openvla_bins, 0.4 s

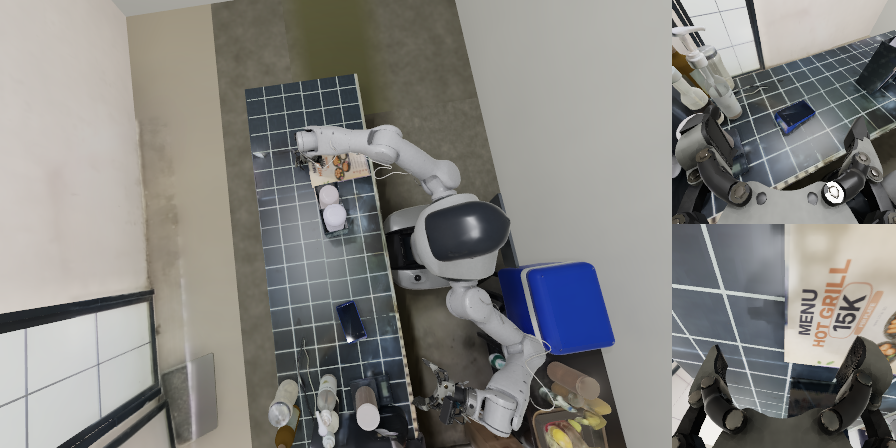R -134 -295 1328, -12 16 98, 97 -19 15, 121. L 264 511 888, -93 -23 30, 28 -95 12, 121. Camera 1332, -1 -13 -99

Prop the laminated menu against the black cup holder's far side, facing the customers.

127 128 134 129 128 128 142 128 128 128 128 128 128 255
